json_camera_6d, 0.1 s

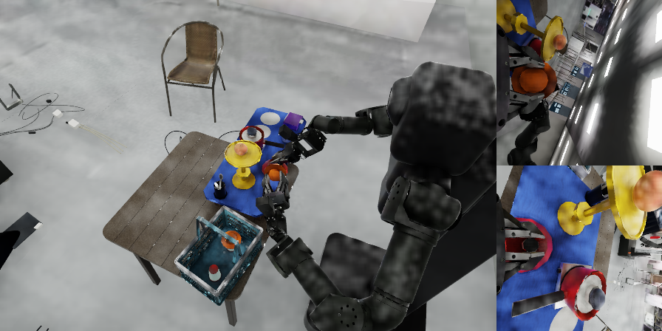R 121 -22 1342, -70 36 61, 19 -74 64, 25. L 94 39 1068, 0 -86 51, 90 -21 -37, 47. Camera 1192, 0 -66 -75
{"right": {"position": [0.121, -0.022, 1.342], "rotation": [-0.685, -0.567, -0.458, 0.185, -0.743, 0.643], "gripper": 0.025}, "left": {"position": [0.094, 0.039, 1.068], "rotation": [-0.428, -0.459, -0.778, 0.904, -0.214, -0.371], "gripper": 0.047}}

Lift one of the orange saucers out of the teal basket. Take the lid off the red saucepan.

{"right": {"position": [0.121, -0.022, 1.342], "rotation": [-0.684, -0.566, -0.459, 0.185, -0.744, 0.642], "gripper": 0.000}, "left": {"position": [0.100, 0.033, 1.074], "rotation": [-0.426, -0.436, -0.793, 0.905, -0.192, -0.380], "gripper": 0.000}}
